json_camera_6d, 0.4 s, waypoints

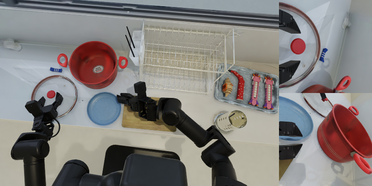R -105 20 999, -67 -21 71, 73 -36 58, 20. L -488 19 992, -26 -56 79, 95 -31 9, 73. Camera 1019, 0 -29 -96
{"right": {"position": [-0.105, 0.020, 0.999], "rotation": [-0.133, -0.910, -0.392, 0.729, -0.358, 0.583], "gripper": 0.020}, "left": {"position": [-0.488, 0.019, 0.992], "rotation": [-0.194, -0.769, -0.608, 0.947, -0.309, 0.088], "gripper": 0.073}}

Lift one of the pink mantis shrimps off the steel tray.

{"right": {"position": [0.024, 0.008, 0.946], "rotation": [-0.103, -0.958, -0.268, 0.820, -0.234, 0.522], "gripper": 0.032}, "left": {"position": [-0.483, 0.036, 0.967], "rotation": [-0.193, -0.769, -0.609, 0.946, -0.311, 0.094], "gripper": 0.074}}
